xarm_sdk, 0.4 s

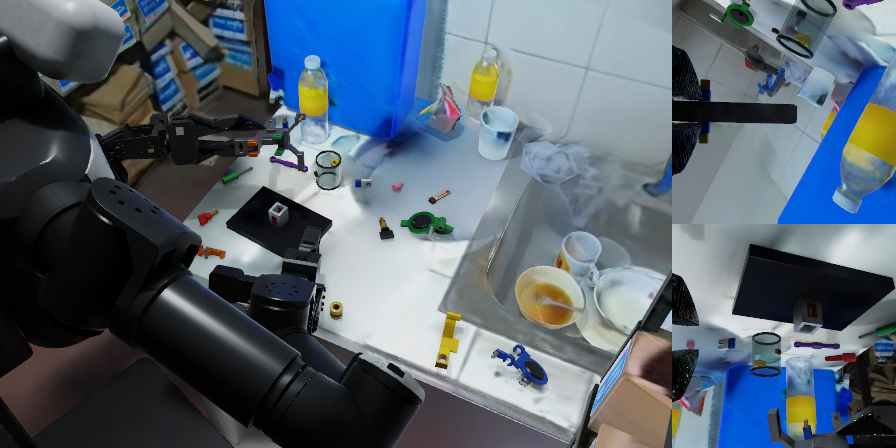R 393 -116 106, 73 54 -40, 35 20 91, 17. L 458 98 172, 81 -58 -3, 28 34 90, 16. Camera -143 -708 1068, 46 46 -76, 71 -70 0
right.set_servo_cartesian([392.5, -116.0, 106.2, 113.9, -2.5, 125.4])
right.set_gripper_position(158)
left.set_servo_cartesian([457.6, 98.4, 172.4, 92.0, 26.4, 55.2])
left.set_gripper_position(147)

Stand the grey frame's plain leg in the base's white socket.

right.set_servo_cartesian([390.6, -118.0, 102.2, 114.3, -2.6, 125.3])
right.set_gripper_position(159)
left.set_servo_cartesian([437.8, 59.4, 158.4, 115.7, 53.7, 55.7])
left.set_gripper_position(0)
